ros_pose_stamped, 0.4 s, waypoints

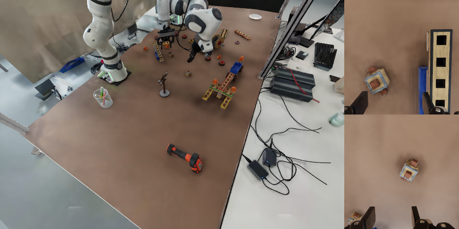R 476 -243 150, -40 13 -91, 17 -96 -21, 53. L 196 -112 82, 4 -4 -100, -70 -72 0, 75. Camera 821 -1087 765, -29 48 -83, 87 49 -2
right_pose: {position: {x: 0.4765, y: -0.2434, z: 0.1503}, orientation: {x: -0.972, y: -0.104, z: 0.194, w: 0.086}}
right_gripper: {position: 0.0535}
left_pose: {position: {x: 0.1960, y: -0.1120, z: 0.0823}, orientation: {x: 0.926, y: -0.375, z: 0.028, w: 0.009}}
left_gripper: {position: 0.0750}

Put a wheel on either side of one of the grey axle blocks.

right_pose: {position: {x: 0.5163, y: -0.2598, z: 0.0874}, orientation: {x: -0.935, y: 0.109, z: 0.329, w: 0.067}}
right_gripper: {position: 0.0537}
left_pose: {position: {x: 0.3549, y: -0.0593, z: 0.0871}, orientation: {x: 0.922, y: -0.385, z: 0.047, w: 0.023}}
left_gripper: {position: 0.0744}
